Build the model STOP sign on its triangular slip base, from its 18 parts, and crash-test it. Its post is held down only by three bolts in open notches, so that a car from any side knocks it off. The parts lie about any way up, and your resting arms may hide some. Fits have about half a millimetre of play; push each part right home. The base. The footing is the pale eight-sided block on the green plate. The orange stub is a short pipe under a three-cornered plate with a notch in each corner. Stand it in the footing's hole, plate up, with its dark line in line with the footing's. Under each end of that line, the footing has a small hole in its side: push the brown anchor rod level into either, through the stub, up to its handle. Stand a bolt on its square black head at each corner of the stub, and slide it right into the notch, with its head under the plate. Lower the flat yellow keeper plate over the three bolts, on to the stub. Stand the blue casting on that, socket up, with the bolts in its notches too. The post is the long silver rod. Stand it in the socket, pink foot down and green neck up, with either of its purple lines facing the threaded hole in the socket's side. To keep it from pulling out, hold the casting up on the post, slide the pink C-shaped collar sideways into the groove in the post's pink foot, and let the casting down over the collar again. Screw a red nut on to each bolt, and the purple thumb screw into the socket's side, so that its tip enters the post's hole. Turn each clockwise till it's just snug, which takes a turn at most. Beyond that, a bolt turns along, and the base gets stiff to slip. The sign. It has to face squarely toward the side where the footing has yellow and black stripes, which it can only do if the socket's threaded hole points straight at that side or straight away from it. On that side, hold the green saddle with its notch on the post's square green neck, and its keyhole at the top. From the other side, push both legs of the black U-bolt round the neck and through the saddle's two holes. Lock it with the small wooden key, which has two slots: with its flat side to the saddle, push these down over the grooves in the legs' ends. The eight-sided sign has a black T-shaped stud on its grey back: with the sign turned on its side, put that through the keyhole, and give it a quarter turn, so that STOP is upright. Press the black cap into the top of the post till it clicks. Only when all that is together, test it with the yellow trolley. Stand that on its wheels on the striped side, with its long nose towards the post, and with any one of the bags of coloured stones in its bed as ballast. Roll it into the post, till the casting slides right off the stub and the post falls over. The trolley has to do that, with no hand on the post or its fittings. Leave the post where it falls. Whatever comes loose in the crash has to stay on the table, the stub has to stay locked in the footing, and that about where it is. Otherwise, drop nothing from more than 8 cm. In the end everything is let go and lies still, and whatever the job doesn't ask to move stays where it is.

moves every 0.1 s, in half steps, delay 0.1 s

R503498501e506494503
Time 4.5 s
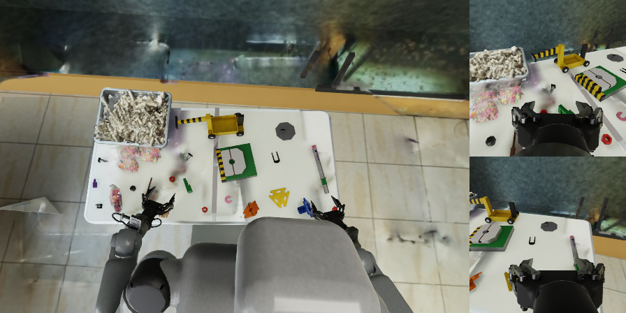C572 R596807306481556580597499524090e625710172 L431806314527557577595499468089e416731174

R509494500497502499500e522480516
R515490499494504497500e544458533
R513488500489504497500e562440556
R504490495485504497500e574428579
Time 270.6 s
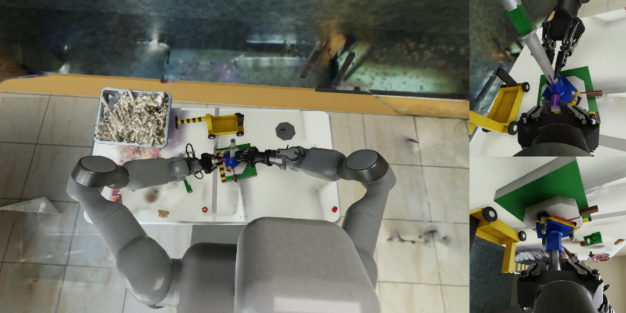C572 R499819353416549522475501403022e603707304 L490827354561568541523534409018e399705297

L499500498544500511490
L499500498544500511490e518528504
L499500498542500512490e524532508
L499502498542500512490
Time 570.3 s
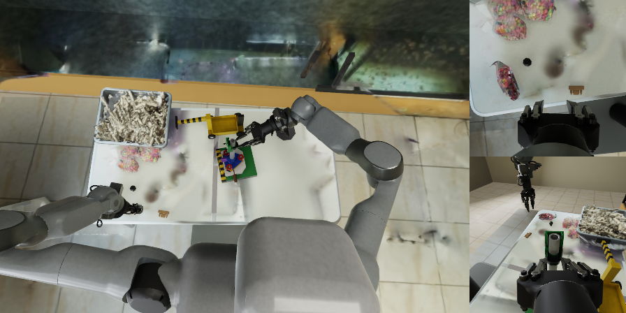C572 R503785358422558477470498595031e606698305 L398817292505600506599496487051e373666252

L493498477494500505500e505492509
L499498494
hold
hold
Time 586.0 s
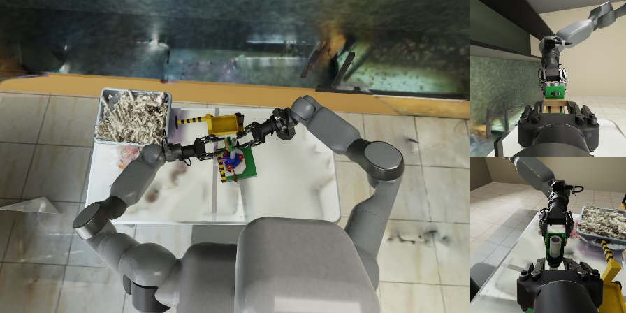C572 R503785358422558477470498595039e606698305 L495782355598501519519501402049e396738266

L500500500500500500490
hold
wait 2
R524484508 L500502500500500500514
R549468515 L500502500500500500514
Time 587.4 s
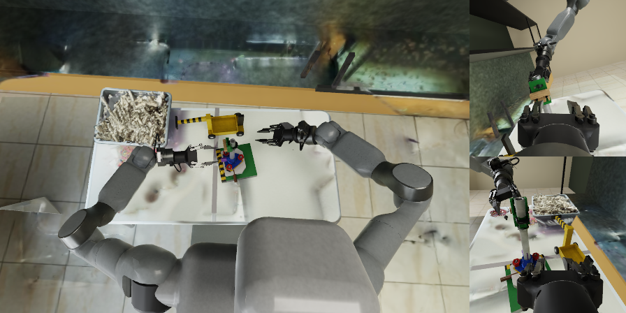C572 R528798373420555523524495597039e625703289 L487786344597519512505531405052e389732259

R562582520498554505500 L521502444542520530488
R559580519498552505500 L523500443544520529491
R558580522498552505500e498542483 L523500443545520531488
R557580523498554505500e488546490 L522502442543520532492
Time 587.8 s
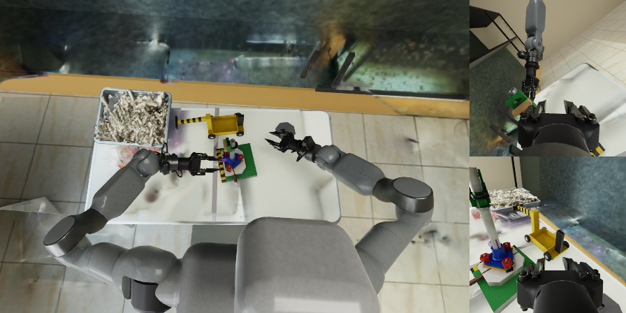C572 R543813380434553553560495580039e628711282 L489789334592539509483558420038e383726253

R552586518497552504500 L524498442542520530488
R549586520497552504500 L523502441542520530491
R549582524498552505500 L523500445538518525489
R547582525499552507500 L522498451533516524493
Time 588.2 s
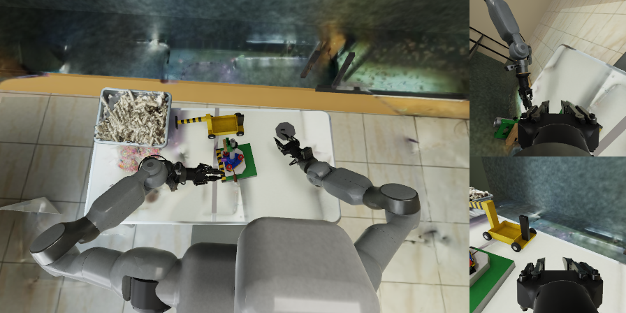C572 R557828386458551575586497550039e624721280 L492792324581557513458572445025e379720248

R545582526500552504495 L516498465522512516494
R541580526500550504495 L513496473513508507500
R513560529500528504500 L505500488506504503500
R492542533499510503500 L504500491
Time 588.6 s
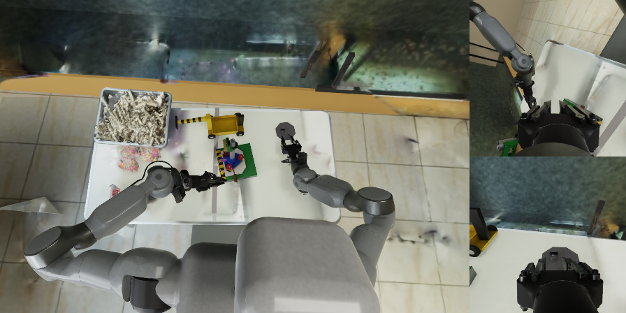C572 R568843391485550585598499517035e614734281 L494792318576563516447574459019e377718246

R493522531 L501498497
R492514520 L502498499
R494510505 L502498499
R494506501
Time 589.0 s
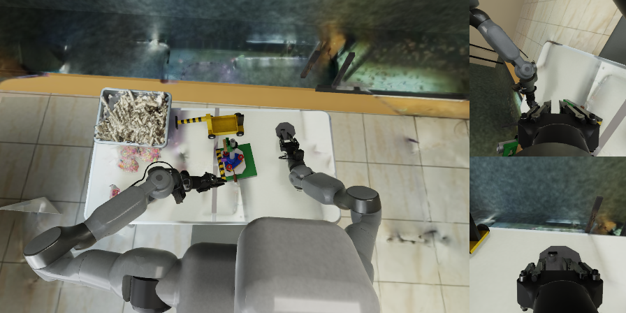C572 R568847396487550586599500515035e607738283 L494792317575564516446574459019e377717246

R495502498
R496502497
R496502497
R497502499
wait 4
R497504508500502500500
R496508513
R494508514
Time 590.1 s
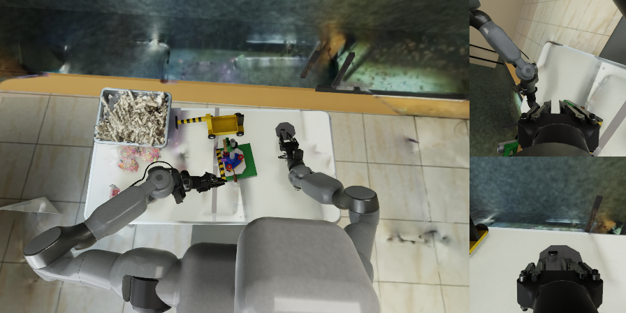C572 R568848397488550586599500514035e606739283 L494792317576564516446574459019e377717246

R496506509
R498506510
R497508511
R497508513
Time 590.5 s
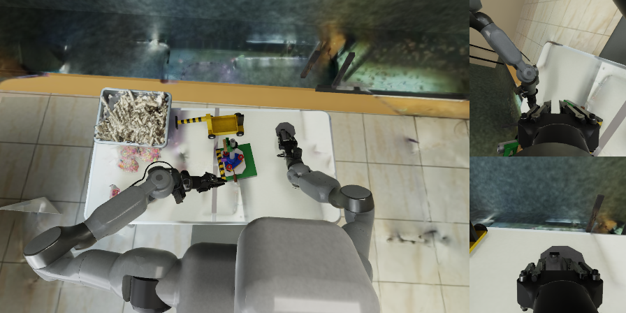C572 R567850399488550586599500514035e603741284 L495792317576564516446574459019e377717246

R498506510
R498502505500500500465
R499500503500500500465
R500500500500500500476
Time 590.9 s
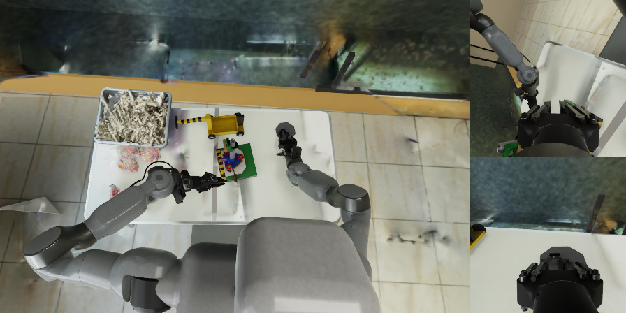C572 R566851401488550586599500514021e601741284 L495792317576564516446574459019e377717246

R500500500500500500483
R500500500500500500483
R500500500500500500483
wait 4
R498468496 L507506501
R496436493499496503490 L514510502
R476422463502480512490 L515514503
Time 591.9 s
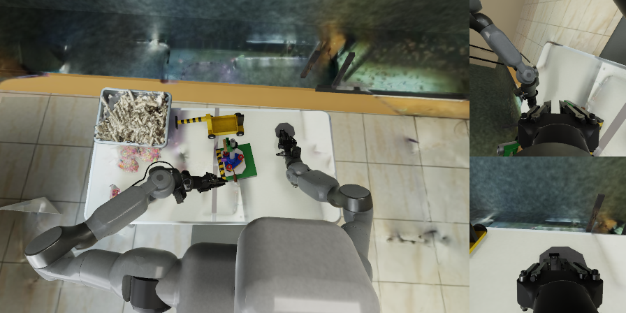C572 R565848400487551585599501514018e604739284 L496792317576563516446574460019e378719246

R464428431501468520490 L513514504
R455448395499460525490 L512512505
R450446391500458527490 L509510504
R453452387499456528490 L505508504
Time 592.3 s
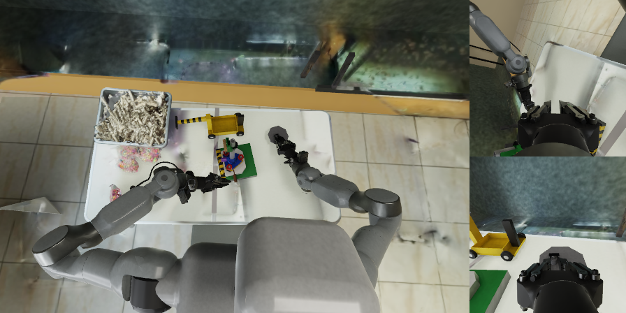C572 R554835385459546579591516538018e620730278 L499795318576563516446574460019e380722247

R448452385499456528490 L504508503
R451454388499458528490 L502504504
R444452387499456528490
R445454389499456528490
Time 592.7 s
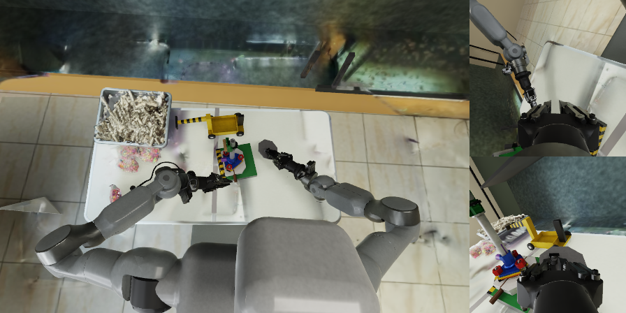C572 R540824363427534559568534565018e628726271 L500795318576563516446574460019e380724247

R443454390499458528490
R444456392499458528490
R440454393499456528490
R443458408499460525490
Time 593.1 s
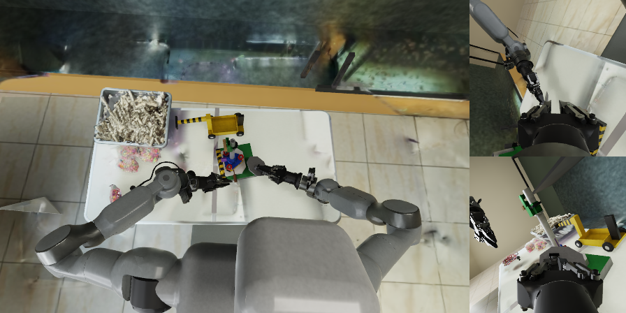C572 R527815339406517531535546582018e628727270 L500796318576563516446574459019e380724247

R446462418500466522490
R462476443501478515490
R475484465501486511490
R489492488500494504490
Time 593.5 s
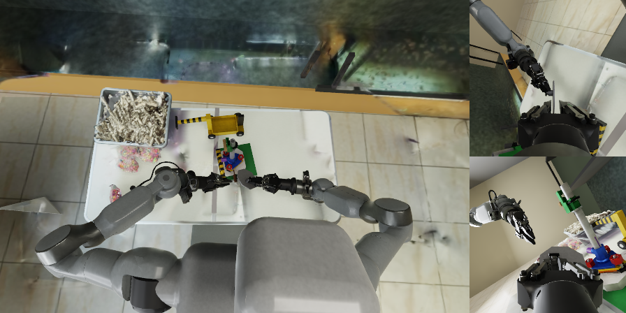C572 R517808324401503510510549586018e625730272 L500796318576563516446574459019e380724247

R496498497
hold
hold
hold
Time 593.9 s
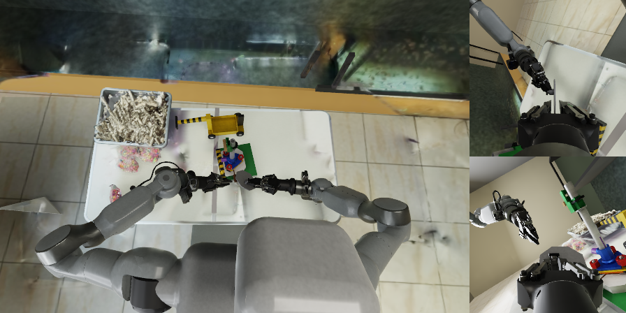C572 R516807323400502509509550586018e624731272 L500796318576563516446574459019e381724248

hold
L518516504
L531530509
L529524503
L521520505
L521518505
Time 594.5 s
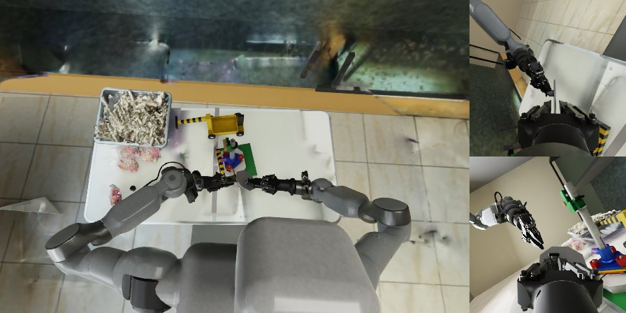C572 R516807323400502509509549586018e624731272 L504800320576563516446574460019e384730249

L521516501
L514514502
L514512502
L512512501
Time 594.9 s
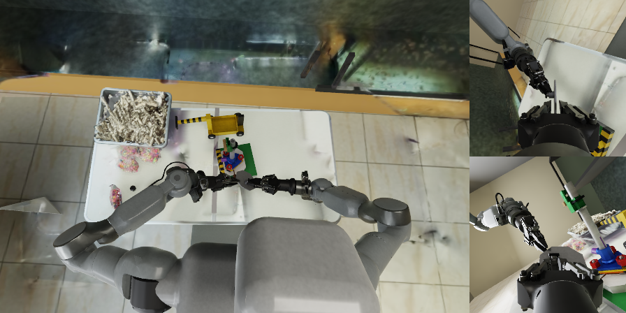C572 R516807323400502509509549587018e624731272 L508803320576563516446574460019e387733251

L509508500
L507508501
L509508500
L511508499
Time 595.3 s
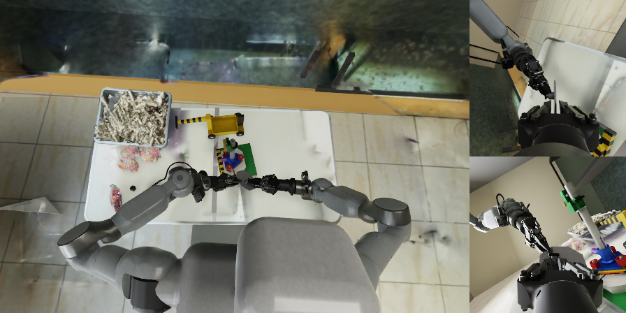C572 R516807323400502509509549587018e624731272 L510804321576563516446574460019e389735251

L509508500
L507506501499500498481
L502504499497500499481
L501500497499500498490
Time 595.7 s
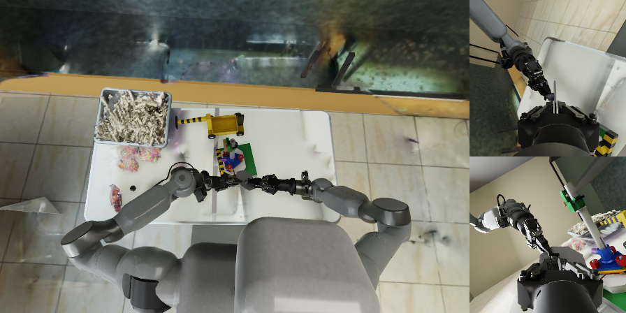C572 R516807323400502509509549587018e624731272 L511806321576563516447574459007e390737252

hold
hold
hold
hold
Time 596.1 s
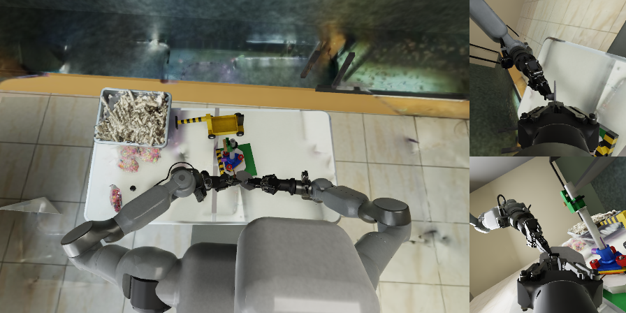C572 R516807323400502509509549587018e624731272 L511806321576563516447574459004e390737252

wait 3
R501500502500500500517
R499500503500500500517
R499500503500500500515
R498500501500500500505
hold
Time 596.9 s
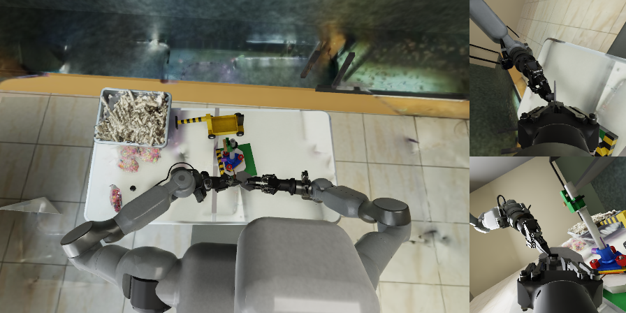C572 R516807323400502509509549587033e625731272 L511806321576563516447574459004e390737251

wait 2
R537500497
R571500495
R594500499501504497500 L480470474511502526497
R590498501502506495500 L458442445519502551497
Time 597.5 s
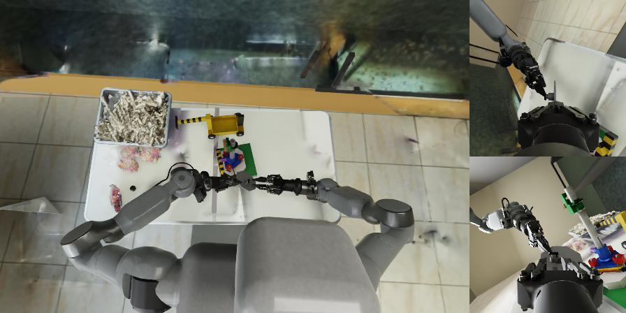C572 R524806323400501508508549587033e627728270 L509806320573566517444572459004e389736252

R537472519510518479500 L458402459525506552497
R483448538517530467500 L453396488524508551497
R444410540521532467500 L440398540525506552497
R437408539520534465500 L437400566525506552497
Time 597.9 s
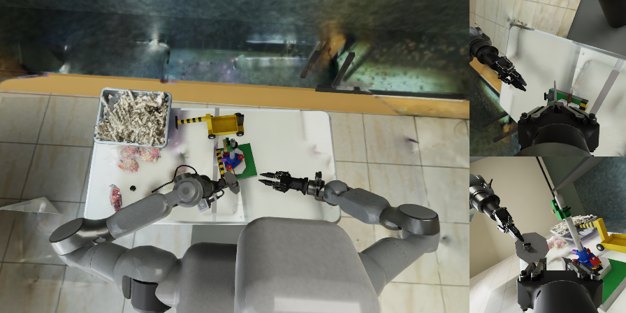C572 R528802329405518525530539587033e637717264 L497791316542587527418549470004e386730257

R431404540522534464500 L442414597527506552497
R426404540522534464500 L446430609525506552497
R427410533520528469500 L460458624524502551497e538398656
R426416527518524475500 L471474636524502551497
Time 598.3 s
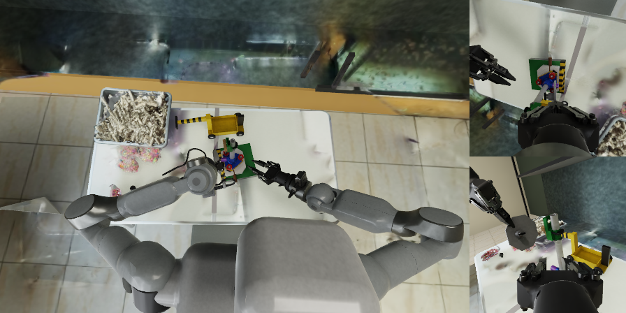C572 R518787340424539553561513578033e641707262 L485776334509591541404519479004e395726277

R443440516511516483500 L491490599515502537497e554370630
R452456502507506492500 L516494557508500520497e552420583
R479482502 L521500523502500508497
R486490498 L515500512
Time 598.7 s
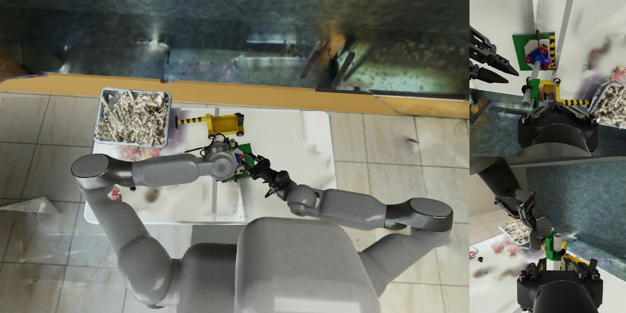C572 R510778343436543564570499571033e638709269 L486774350491586549402501481004e403706300

R497496499 L504500507e510478515
Le506478512
L498498505
hold
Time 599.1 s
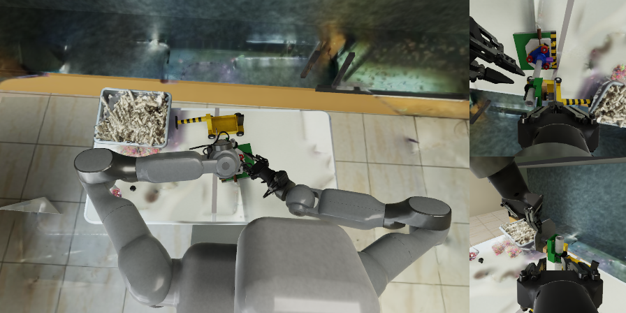C572 R509777343436543564570499571033e637709270 L487774351490586549402500481004e406703303

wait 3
L503500501503500501497
L504500503504502503497
L504500500504502503497e508466516
L504500503e509454518
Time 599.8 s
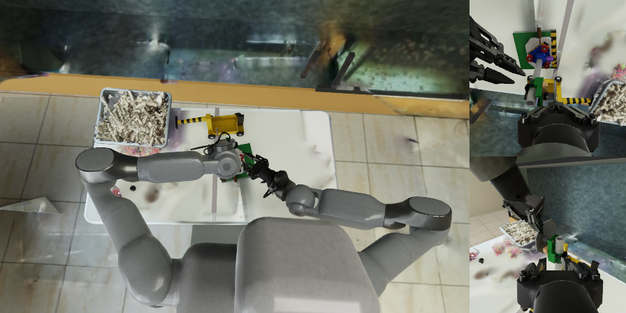C572 R509777343436543564570499571033e637709270 L488774352490586550402499481004e406702303

L502496504
hold
hold
hold
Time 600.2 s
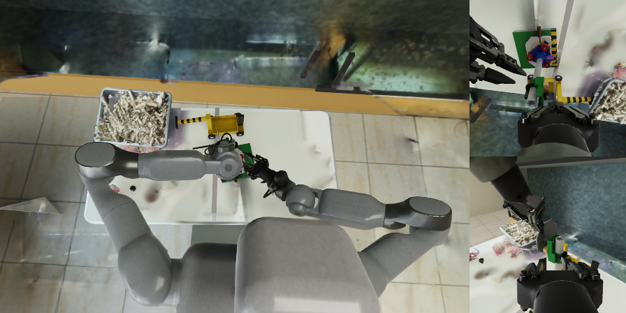C572 R509777343436543564570499571033e637709270 L488774352490585551402499482004e407697305

L503500501
hold
L503500501e508466512
L503500501e512454514
L505498504
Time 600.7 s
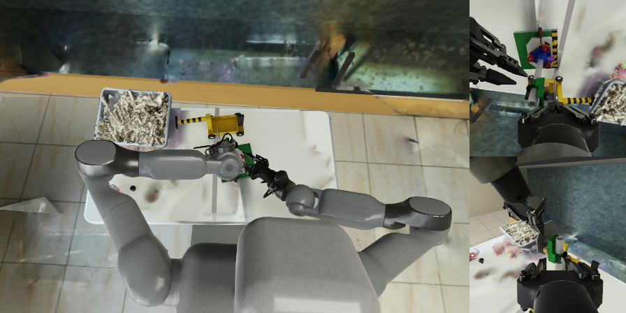C572 R509777343436543564570499571033e637709270 L489774352490585551402499482004e408694306

L504500503
L505500502e513466511
L504500500e515454512
L503500501
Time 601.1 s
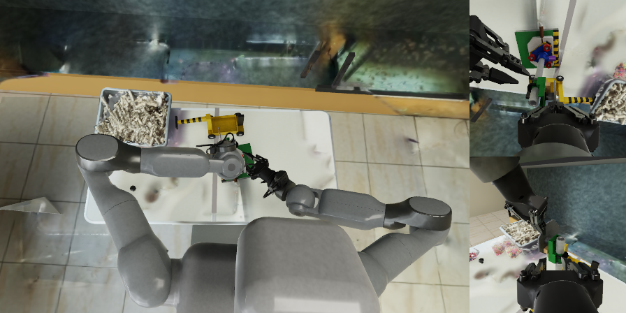C572 R509777343436543564570499571033e637709270 L490774352490585551402499482004e411688309

L503502501
L507502501e516470510
L507502501e520460512
L505502502
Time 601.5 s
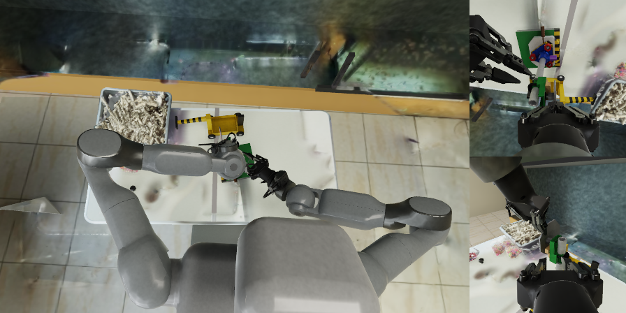C572 R509777343436543564570499571033e637709270 L491774352490585552402500482004e413683310

L505502502
L500500500
L500500500
hold
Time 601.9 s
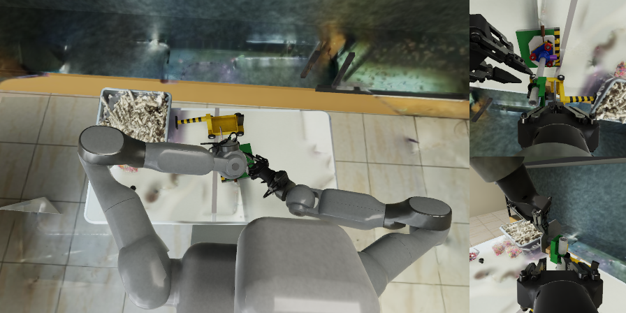C572 R509777343436543564570499571033e637709270 L491774353489585552402499482004e415680311

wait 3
L504500500
L506498499e515472508
L506498499e520464508
L501500502
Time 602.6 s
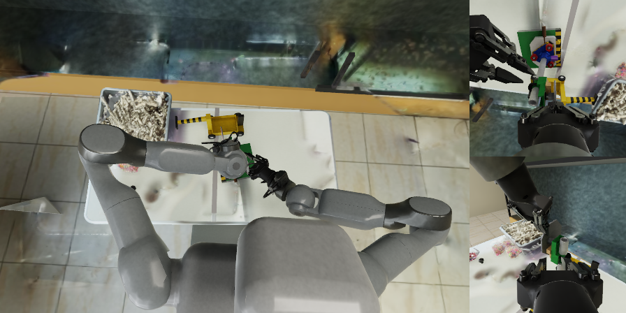C572 R509777343436543564570499571033e637709270 L492773352490585551402499482004e416678312

L502500504
L504500503
L505500502e520472508
L505500502e523466506
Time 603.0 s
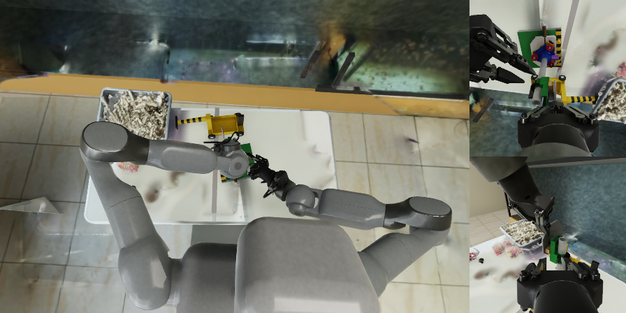C572 R509777343436543564570499571033e637709270 L493773353490585551402499482004e418676312

L504500503
L501500502
L504502500
L503502501e513486503
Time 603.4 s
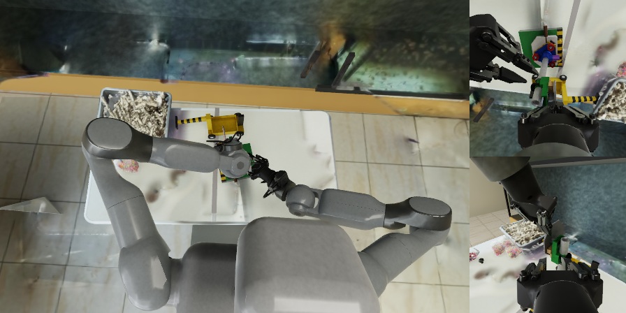C572 R509777343436543564570499571033e637709270 L494773353490585552402499482004e421672313

Le510486502
hold
hold
hold
